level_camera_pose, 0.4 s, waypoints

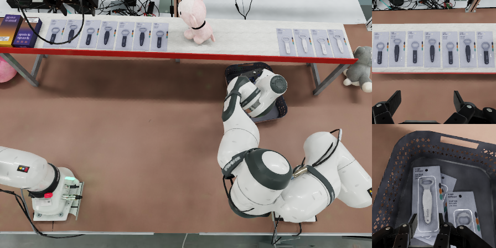R 332 1022 609, -5 90 43, 95 -10 31, 40. L -333 556 626, 1 97 24, 100 0 -2, 88. Camera 1075, 2 92 40, 100 -2 0
R583756402495590543595490531040 L417639407501597524600500498088

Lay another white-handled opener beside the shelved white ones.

R581762406495591540593490535040 L417639407501597524600500498089
